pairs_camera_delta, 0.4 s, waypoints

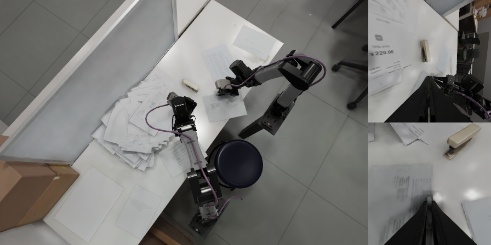R 196 -159 1211, -64 34 68, -22 -94 27, 8. L 21 -110 1073, 17 -59 79, 44 -67 -60, 0. Camera 1166, 0 -21 -98

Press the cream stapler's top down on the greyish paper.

R: position x=-16 y=-19 z=-10 rotation rx=+3.8 ry=-2.4 rz=+2.6 grip=-8 | L: position x=+7 y=-20 z=+7 rotation rx=+1.3 ry=+0.1 rz=+2.5
